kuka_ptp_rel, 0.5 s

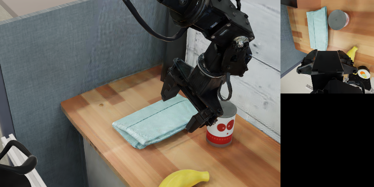R joints -8 9 25 27 66 -27, 283 23 93, -7 42 -91, 7 -90 -42, 49. Camera -28 -341 442, 45 69 -56, 84 -55 0

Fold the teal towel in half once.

PTP_REL {A1 -0.28, A2 -2.25, A3 -3.54, A4 -4.84, A5 3.72, A6 3.39}
GRIP(49.8)
